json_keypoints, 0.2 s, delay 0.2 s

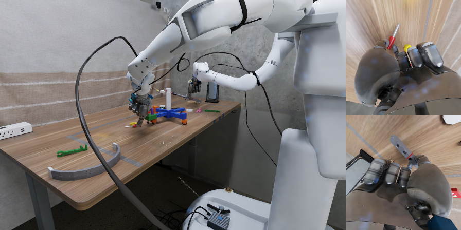R 601 -345 71, -3 -1 -100, -36 93 0, 14, tips -46 -150 231, -44 -171 231, -20 -142 134, 1 -143 131, 21 -149 123. L 565 280 44, 38 33 -87, 65 -76 -1, 11, tips -61 154 216, -61 175 217, -32 149 122, -11 151 120, 9 157 112. Camera -16 916 329, 50 -82 -27, -85 -52 0
{"right": {"points": [605.0, -343.6, 190.6, 607.5, -361.0, 70.7, 595.1, -328.9, 70.7], "thumb": [-45.6, -149.8, 231.0], "index": [-44.0, -170.6, 230.7], "middle": [-19.9, -142.3, 134.2], "ring": [1.1, -142.9, 130.8], "little": [20.9, -148.7, 123.5]}, "left": {"points": [519.8, 241.0, 148.0, 575.5, 268.1, 44.0, 555.2, 292.2, 44.1], "thumb": [-61.3, 154.5, 215.9], "index": [-61.5, 175.2, 217.0], "middle": [-31.6, 148.8, 122.2], "ring": [-10.7, 150.6, 119.7], "little": [9.0, 156.5, 112.4]}}

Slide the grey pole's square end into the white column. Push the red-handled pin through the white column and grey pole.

{"right": {"points": [601.7, -342.7, 196.5, 604.9, -352.7, 76.5, 597.7, -334.0, 76.4], "index": [-43.9, -170.4, 230.6]}, "left": {"points": [520.3, 244.1, 168.7, 572.8, 275.5, 64.9, 559.9, 290.8, 65.0]}}
